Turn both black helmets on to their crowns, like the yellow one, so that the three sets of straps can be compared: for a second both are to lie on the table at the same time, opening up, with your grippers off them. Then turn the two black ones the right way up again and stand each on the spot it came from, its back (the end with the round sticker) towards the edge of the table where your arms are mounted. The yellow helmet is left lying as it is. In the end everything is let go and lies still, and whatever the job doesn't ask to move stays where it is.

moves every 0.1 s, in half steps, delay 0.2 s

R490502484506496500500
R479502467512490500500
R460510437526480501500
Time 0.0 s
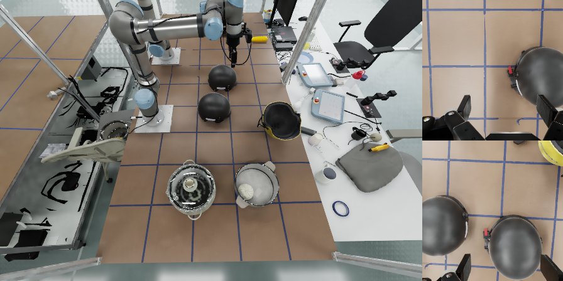C561 R529661472504600499505498400088 L525666578516599499500499400087

R445516414536472499500
R435530394548464501500
R427544380556458500500
R426558374562454500500
R426568372566452498500
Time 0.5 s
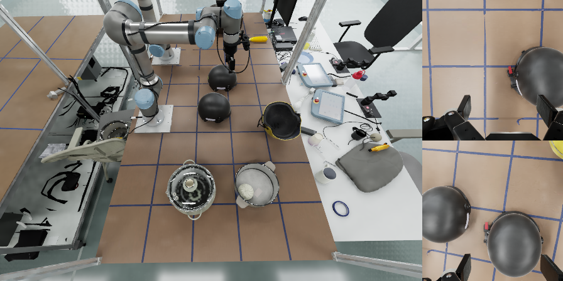C561 R522664460502599516518515403088 L525666578516599499500499400087

R428580376568452498500
R431588380568452498500
R435600386568452498500
R437612390570452500500
R439624396570450500500
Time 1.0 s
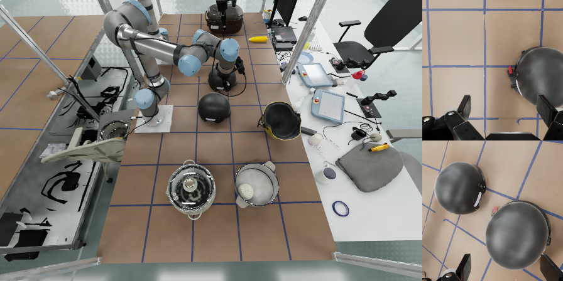C561 R512676441493588547540546421088 L525666578516599499500499400087

R439634402570450500500
R439648412570450500500
R442658420570450500500
R444672436566452500500
R447684450564454500500
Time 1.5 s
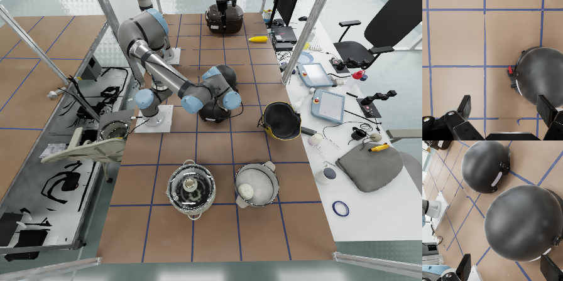C561 R503696426476566571557569455088 L525666578516599499500499400087

R453680469554462498500
R458674485544470499500
R466648497530480499500
R474626507518488499500
R480594509510494500500
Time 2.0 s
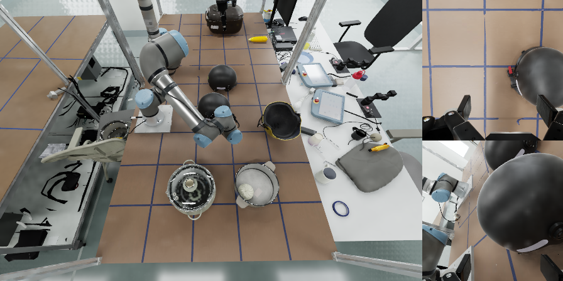C561 R496722420461544580563577488088 L525666578516599499500499400087

R486570510506496500500
R492546508
R494528504
R498516502
R498508502
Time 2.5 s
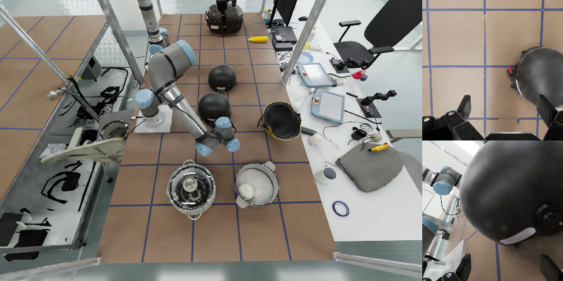C561 R493734421458541581563577494088 L525666578516599499500499400087

R500504502
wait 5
R498504510
R495508520500502500500
R489514532
R483518541
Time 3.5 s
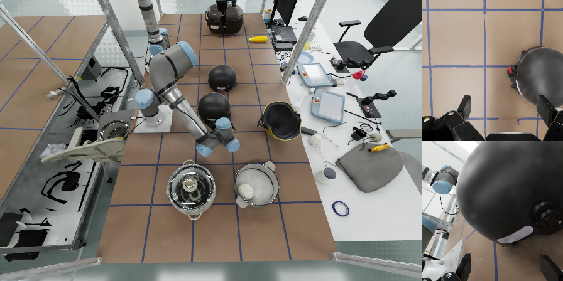C561 R493735422458540581563577494088 L525666578516599499500499400087

R481516545
R479512547
R479508545
R479504543
R483502535
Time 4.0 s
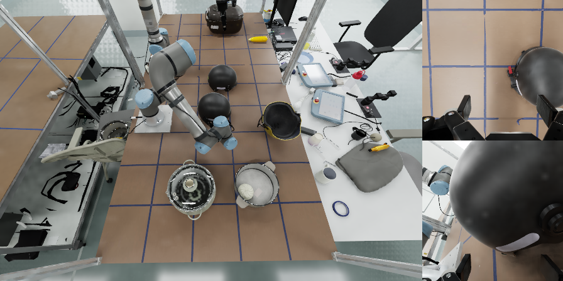C561 R490738429458540582563577494088 L525666578516599499500499400087

R487500528
R491500520
R494498514
R498480512498506502500
R502460510496510504500
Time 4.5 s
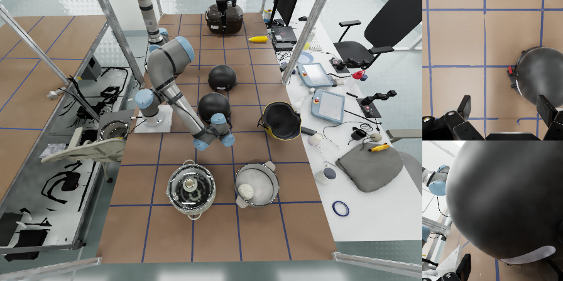C561 R488739433458540582563577494088 L525666578516599499500499400087

R507436520498522510500
R509416528500532516500
R511394542507546528500
R515378552513554540500
R518372562519558545500
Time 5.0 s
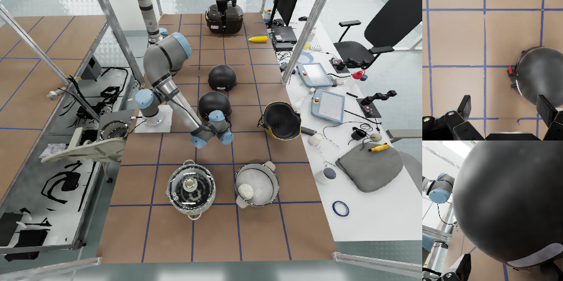C561 R488731436464539585558580488088 L525666578516599499500499400087

R518368570523558547500
R512384574521544541500
R506398578519530533500
R500420576515518524500
R496436576512510516500
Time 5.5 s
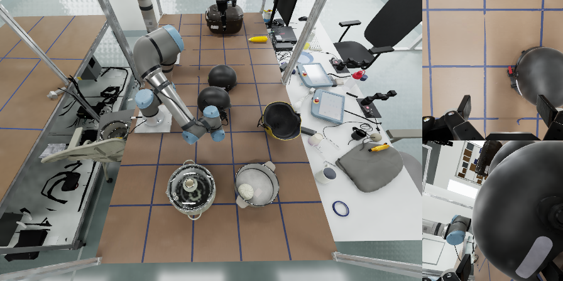C561 R491713446482524596535592484088 L525666578516599499500499400087

R492450572508504508500
R490462570504502504500
R501480546510500504485
R513494522516500504485
R518504507524500505469
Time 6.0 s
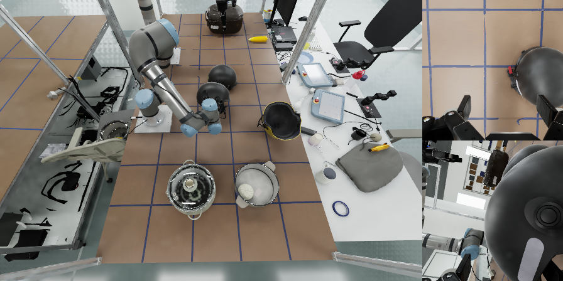C561 R490705457484517597528595487088 L525666578516599499500499400087

R518512499528500505469
R516512504528502505462
R512512508524502503470
R508508516516502502467
R505506522510500502474
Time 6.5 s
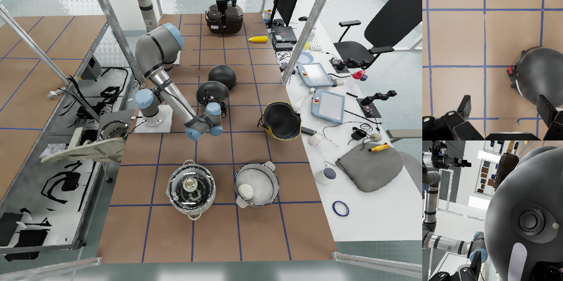C561 R492706459484505599526597500057 L525666578516599499500499400087

R503500528504500500475
R501498532498500500482
R499492536494500498472
R497486538492500498472
R497478538488500498460
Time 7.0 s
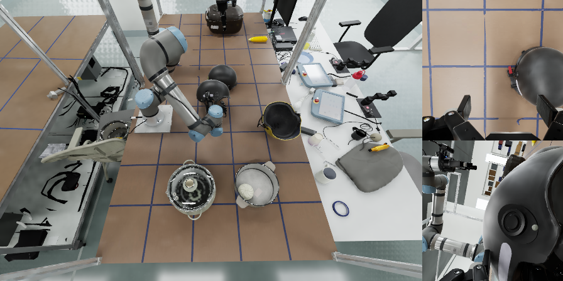C561 R492706462484501599525597503041 L525666578516599499500499400087

R497470538486500498460
R497462536484500496460
R497456534482500497490
R497452532482500497463
R497450530482500497465
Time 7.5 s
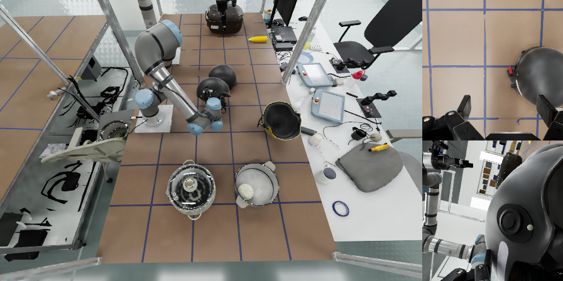C561 R492703468484507598526596497035 L525666578516599499500499400087

R497452524484500496468
R497456518486500496472
R498468510490502498475
R498478506494502498476
R500486504496502500476
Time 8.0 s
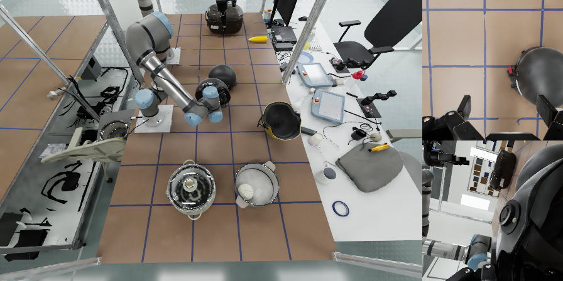C561 R491696472484516597528595489025 L525666578516599499500499400087

R500492502498500500476
R500494500
R500496500
hold
hold
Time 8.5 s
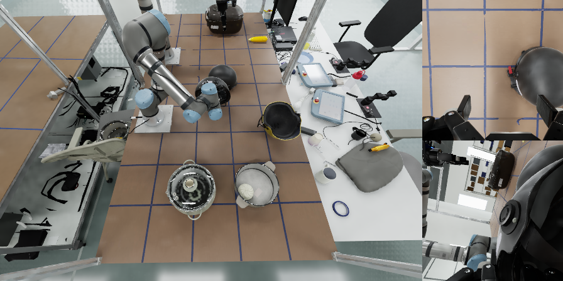C561 R491695472485517597528595488025 L525666578516599499500499400087

hold
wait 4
R500500502494500500490
R498498506486500500490
R494496508472500501490
R490496512460498503490
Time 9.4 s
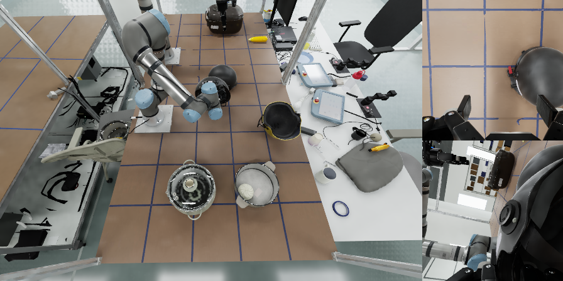C561 R491694472484519597528595486025 L525666578516599499500499400087

R486496512446498504490
R482498511438498504490
R480502507432498504490
R476506503428498504490
R474512497426498504490
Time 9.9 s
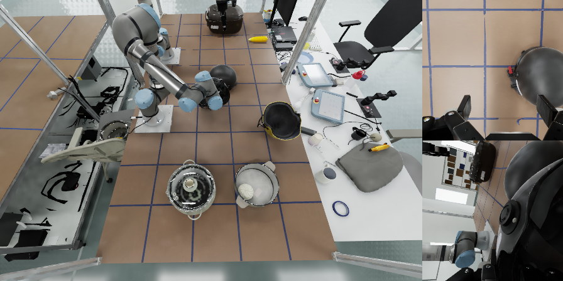C561 R489694474482541589527589464025 L525666578516599499500499400087

R472516493424498504490
R470522487424498504490
R469526483424498504490
R469532479424498504490
R469536475424498504490
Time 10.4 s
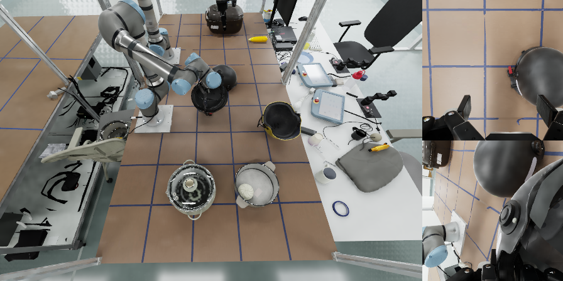C561 R485696473479572567526570433024 L525666578516599499500499400087

R467542471424496504490
R467544469424496504490
R469554467424496504490
R469560465424498504490
R471570465426498504490
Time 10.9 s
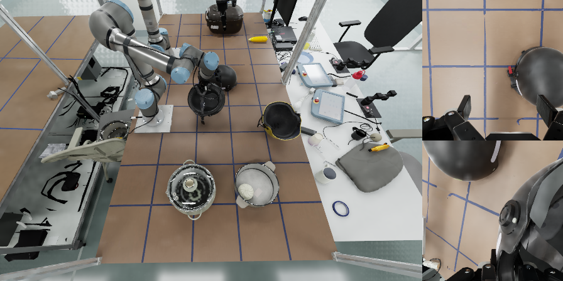C561 R479702469475591533526540412024 L525666578516599499500499400087

R473578465426498504490
R477580467430496504490
R479580471436496502490
R485568476446496502490
R487558480456498501490
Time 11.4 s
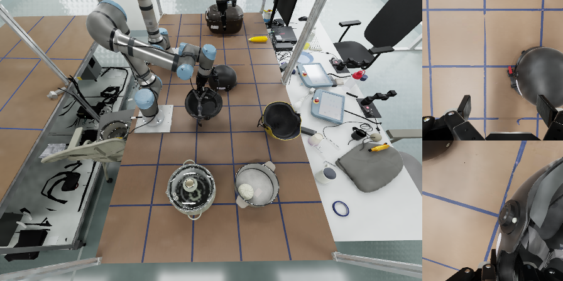C561 R475713464472596497527505404024 L525666578516599499500499400087

R492542486468498501490
R494532490478500501490
R496520494486500500490
R498514496492500500490
R500508498496500500527
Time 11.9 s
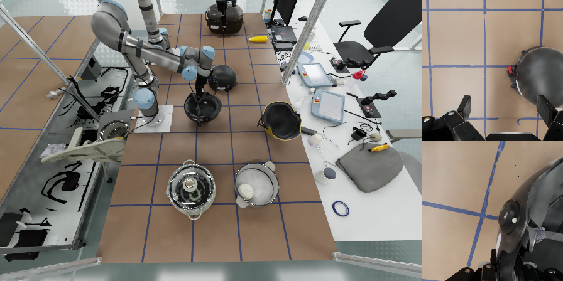C561 R474720462472594479528487405024 L525666578516599499500499400087

R500506500498500500527
R502500500498500500530
R502496502500500500530
R506478506500500500528
R512462510500500500513
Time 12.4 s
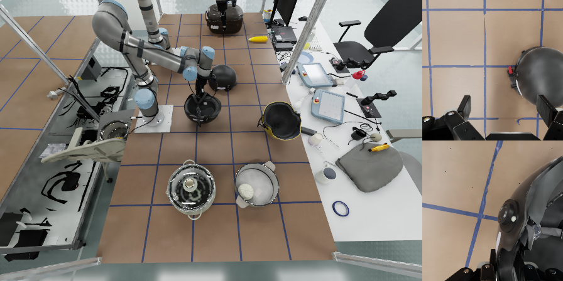C561 R473720462472593477528485405042 L525666578516599499500499400087

R518438515
R525418519
R525410527
R525408533
R519422531
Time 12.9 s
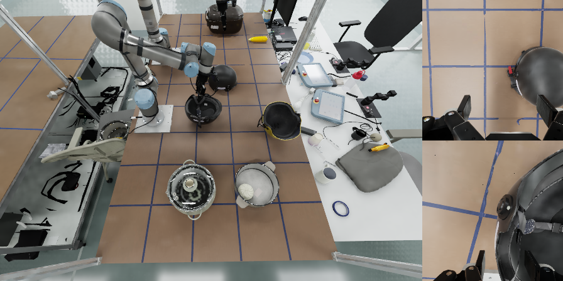C561 R476713464472593477528485405055 L525666578516599499500499400087

R515438530
R509458522
R504474514
R502486508
R502494504
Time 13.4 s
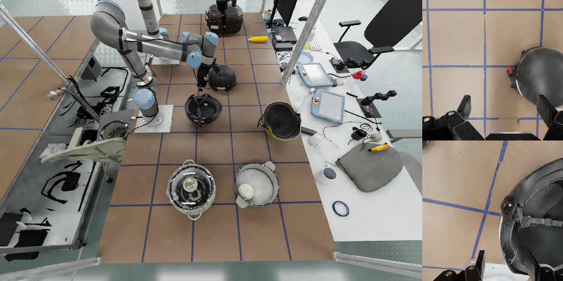C561 R478703468472593477528485405055 L525666578516599499500499400087

hold
hold
hold
hold
hold
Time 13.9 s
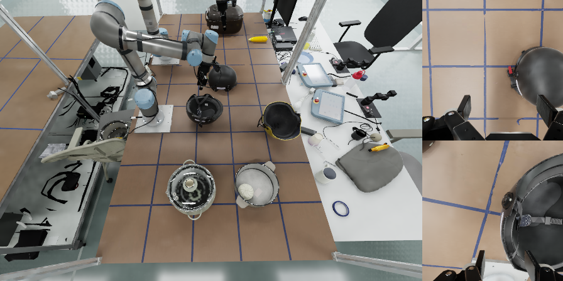C561 R479702468472593477528485405055 L525666578516599499500499400087

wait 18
R508482506506498500500 L506500516500496500500
R516464512510496502500 L511500534500492500500
R535434523524490501500 L520500567500486500500
R551408533534486501500 L529500595500480500500
R569398542550480501500 L534500625500474500500
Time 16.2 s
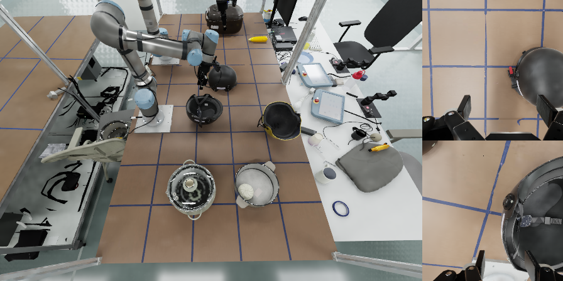C561 R480700469472594479529488405055 L526666580516599499502499400087

R583396550560474502500 L534500647500468500500
R592414551568472502506 L533500663500466500500
R596432551572470502506 L529500673500464500500
R593458547576468502512 L523500677500462500500
R593480545576468502512 L515500680500462500500
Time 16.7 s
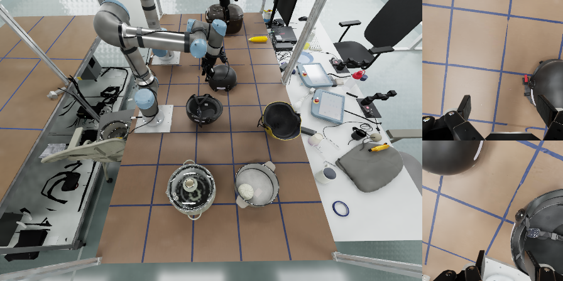C561 R491686476472596503540515410055 L531666601516599502517499401087

R589504543578468502515 L509500670500464500500
R587522542578468502512 L503500660500466500500
R581542540578468502515 L498500636500472500500
R577558538578468502513 L495500614500476500500
R573578538578468502514 L494500584500482500500
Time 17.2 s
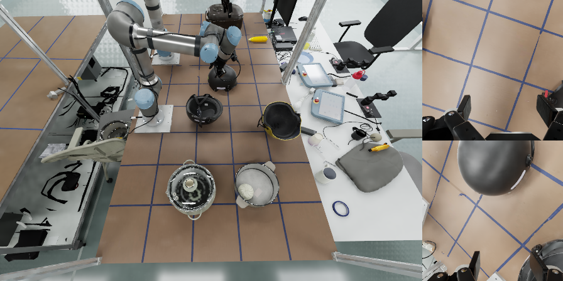C561 R504685482467588535553548431070 L533666626515599505535499406087

R569592538578470502511 L496500562500488500500
R561614540578470502511 L497498538500492500500
R555628540576470502508 L499498522
R545650543576470502506 L498498512
R537666543574470502500 L500498506
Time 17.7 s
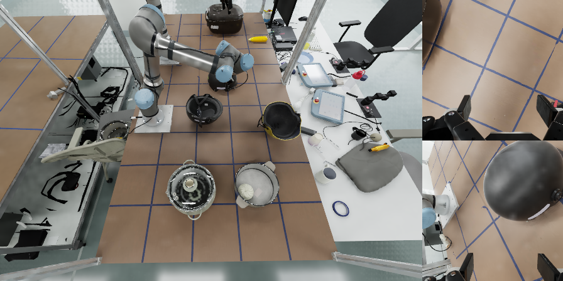C561 R514698488457567560562571465084 L533666637515599506542499409087

R523668541562476502500
R513666540552480503500
R503644534534488501500
R497624530522492501500
R495594524512496500500
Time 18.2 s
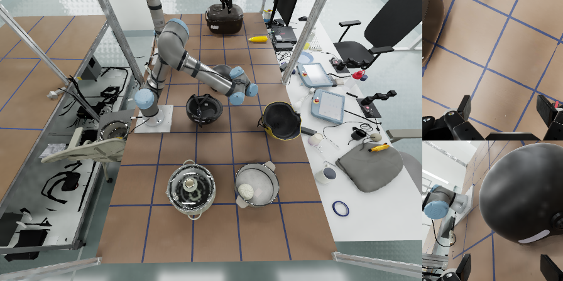C561 R518722494447544573563578498088 L533666638515599506542499409087

R493570518506498500500
R494546512
R496528508
R498516506
R498508504
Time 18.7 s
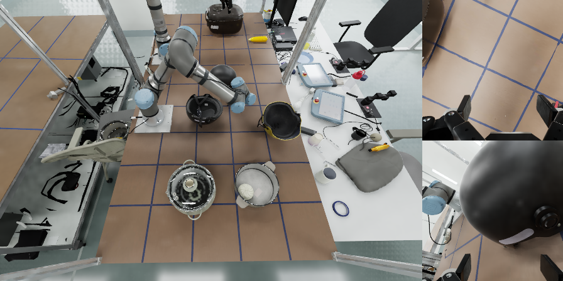C561 R518733497446541574563577503088 L533666638515599506542499409087

R498504502
hold
hold
hold
hold
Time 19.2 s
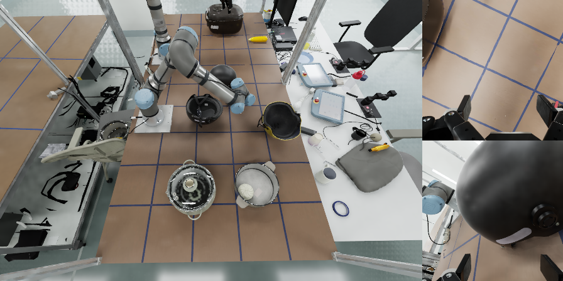C561 R517735497446541574563577503088 L533666637515599506542499409087

hold
R494504508500502500500
R487510518500504500500
R479516531
R473518539
R469514543
R469512543
R471508541
R473504539
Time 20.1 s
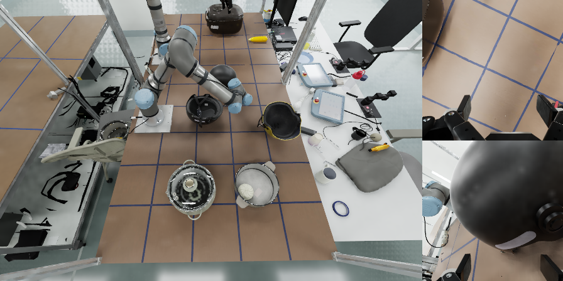C561 R513737503447540575563578502088 L533666637515599506542499409087

R479502533
R483500527
R489498518
R492498512
R496478510498504502500
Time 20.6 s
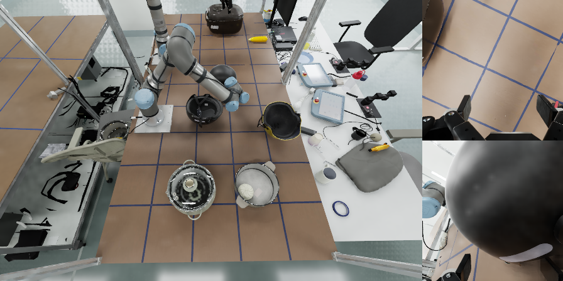C561 R510738508447540575563578502088 L533666637515599506542499409087

R500460510498510502500
R503436520498520510500
R503416530498530516500
R505394542503540530500
R507378552507550540500
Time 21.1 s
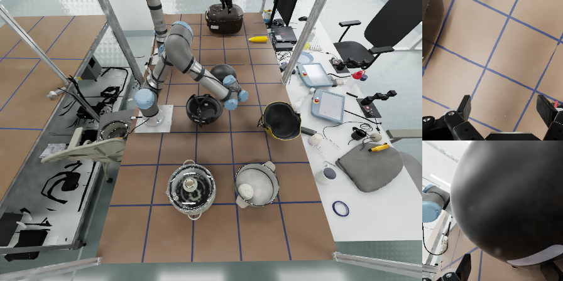C561 R509734510450540577561579499088 L533666637515599506542499409087

R508370562511552548500
R508368570513552550500
R500382574513540544500
R494398578513528536500
R488420576511516526500
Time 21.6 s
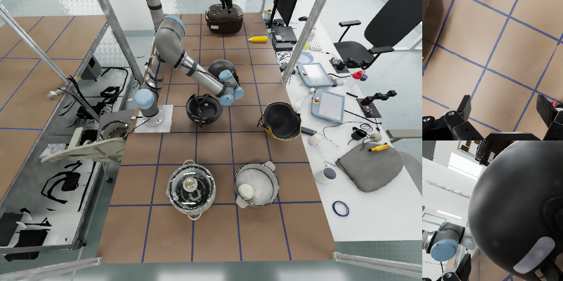C561 R510716519464527589541591490088 L533666637515599506542499409087

R484436574510508516500
R482450571506504510500
R480460567504502504500
R497476544510500504485
R511492524516500506485
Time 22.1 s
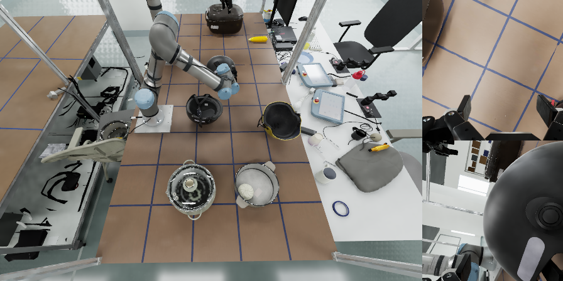C561 R508706530468518593530595492088 L533666637515599506542499409087

R516504512522500507469
R520512503526500509469
R516512506526500509462
R512512510524502509470
R506508516516502506467
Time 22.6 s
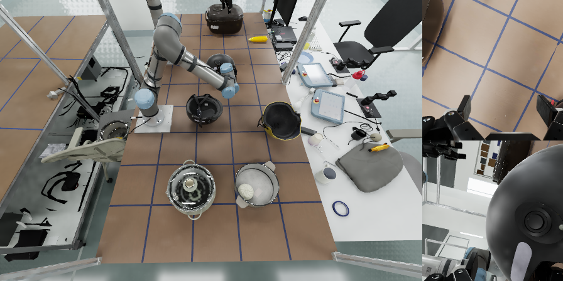C561 R509706533467508594527596501064 L533666637515599506542499409087

R503504522510502504474
R499500530504500502475
R497498534498500500482
R495492536494500498472
R493486538492500496473
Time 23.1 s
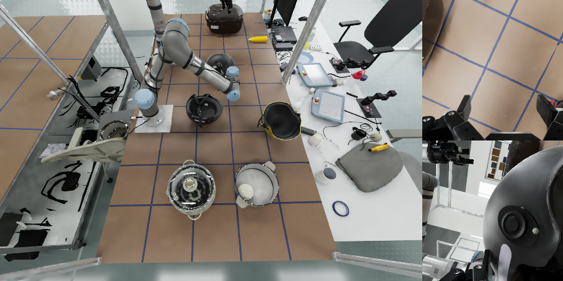C561 R510706536467501595525597508041 L533666637515599506542499409087

R491476538490500496460
R489468538488500494460
R489460536486500494460
R491454534484500492490
R491450530482500493463
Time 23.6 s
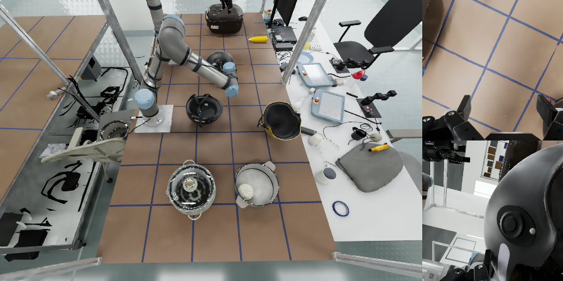C561 R508704542467506594526597503038 L533666637515599506542499409087

R493446528482500493465
R495450522484500494468
R494454516488500496471
R496466510492500496474
R498476506496500498476
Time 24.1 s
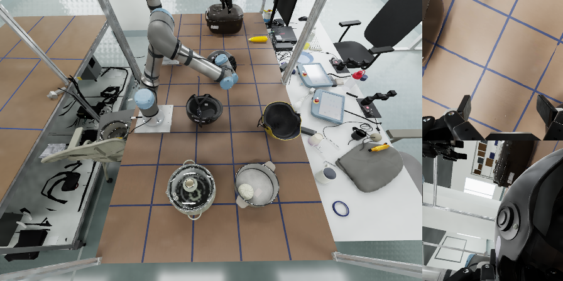C561 R507697546468515593529596495025 L533666637515599506542499409087

R498484502498500498476
R500490502498500498476
R500492500
R500494500
R500496500
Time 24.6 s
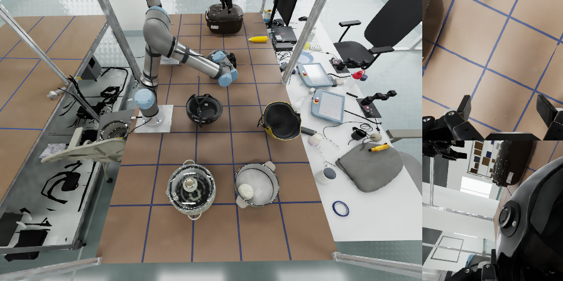C561 R507695547468517593530595493025 L533666637515599506542499409087

hold
hold
hold
hold
hold
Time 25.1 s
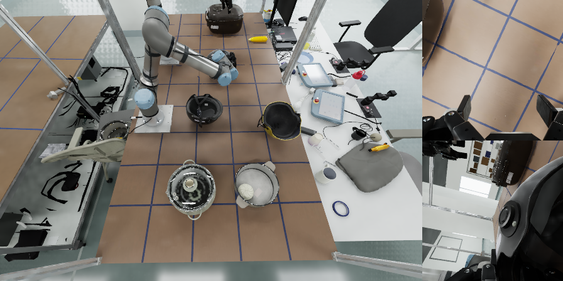C561 R507694547468518593530595492024 L533666637515599506542499409087

hold
R500500502496500500490
R500498506492500500490
R498498512482500501490
R498494516474500499490
R499494524460500499490
R499494530448500497490
R499498534438500498490
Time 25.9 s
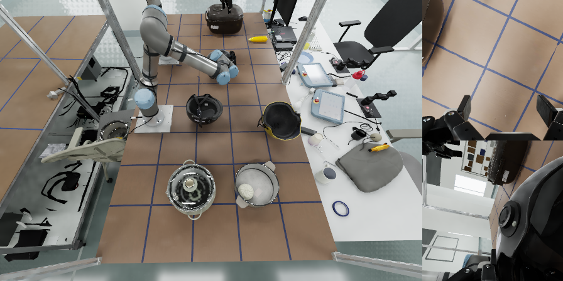C561 R507694548467525591530594485024 L533666637515599506542499409087

R499500536430500496490
R501504536426500494490
R501508534422500494490
R501514530422500494490
R501520528420500494490
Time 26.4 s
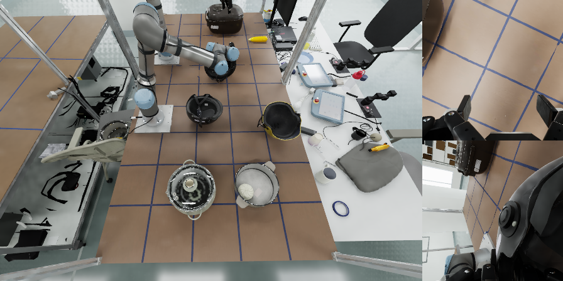C561 R506695553467555577531583454024 L533666637515599506542499409087

R501526524420500494490
R501534522420498496490
R498542516420498496490
R498546514420498496490
R498556510420498496490
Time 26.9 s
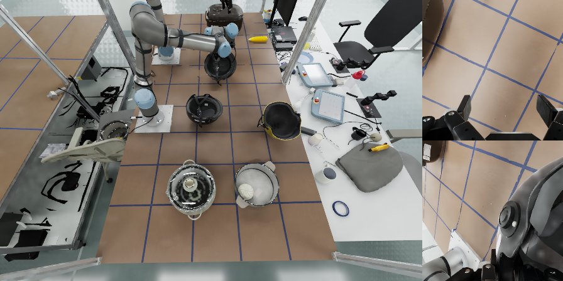C561 R506698557468582547534557425024 L533666637515599506542499409087

R498562506420498496490
R498574502420498496490
R498582500420498496490
R498584498426498496490
R498582496432498496490
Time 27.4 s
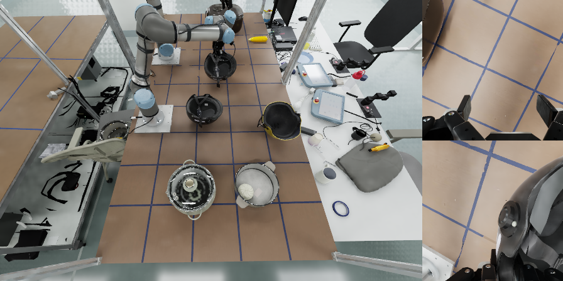C561 R505708558469595510535521409024 L533666637515599506542499409087

R498572496444498496490
R500560494454498497490
R500546496466498499490
R500532496476498499490
R500522498484498500490
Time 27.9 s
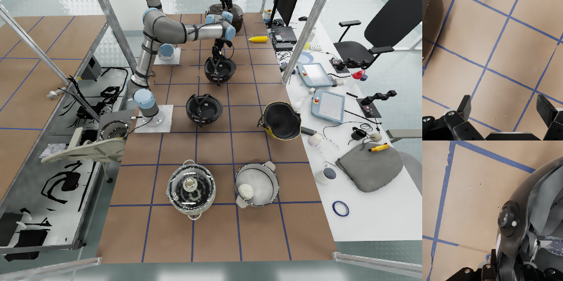C561 R505718558471594480536491407024 L533666637515599506542499409087

R500514498490500500490
R500510498494500500527
R500506498498500500527
R500500500498500500530
R502494500500500500530
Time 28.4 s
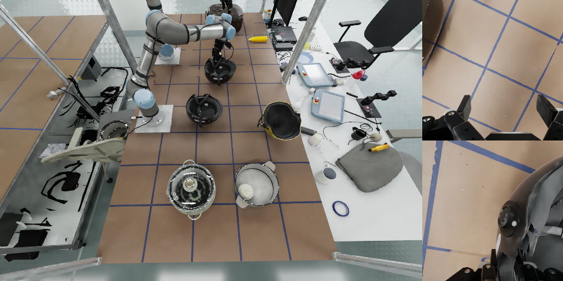C561 R505721558471592474536485408024 L533666637515599506542499409087

R506478506500500502528
R512462510500500502513
R519440517
R525422523
R525414529
